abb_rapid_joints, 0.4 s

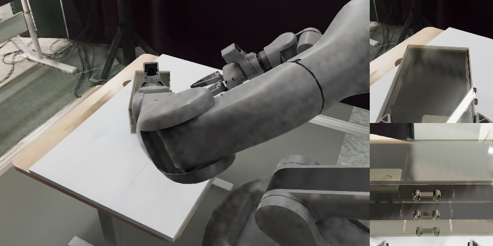R joints -76 -23 4 -124 10 -36 24, 507 -173 86, 75 40 -52, 48 -88 1, 68. L joints -23 61 107 -110 -70 5 0, 570 -2 162, 49 -69 -53, -81 -58 1, 71. Camera 56 753 811, 36 -68 -64, -88 -48 1
T_ROB_R: MoveAbsJ [-76.1,-22.7,4.2,-124.0,9.7,-36.3,23.6], vmax, fine, tool0;
T_ROB_R: g_MoveTo 68.3;
T_ROB_L: MoveAbsJ [-22.8,60.8,107.4,-109.8,-69.5,4.7,0.2], vmax, fine, tool0;
T_ROB_L: g_MoveTo 71.0;

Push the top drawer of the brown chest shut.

T_ROB_R: MoveAbsJ [-81.1,-22.9,6.9,-125.5,10.3,-33.7,24.7], vmax, fine, tool0;
T_ROB_R: g_MoveTo 70.1;
T_ROB_L: MoveAbsJ [-25.2,67.0,108.2,-115.2,-68.9,7.2,-0.9], vmax, fine, tool0;
T_ROB_L: g_MoveTo 71.7;
